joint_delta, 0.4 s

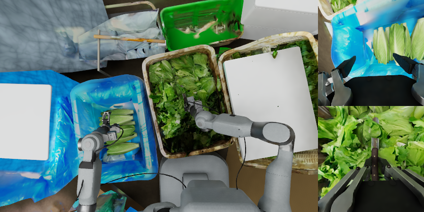R joints -158 -80 84 85 141 -3 37, 500 90 327, 34 23 -91, 30 -94 -13, 21. L joints 131 -10 -94 -102 2 5 66, 388 538 521, 32 2 -95, -95 -5 -32, 99. Camera 440 194 1684, 2 6 -100, 0 -100 -6

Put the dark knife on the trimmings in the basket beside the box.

R500495499496504501502479 L500500500500500500500501
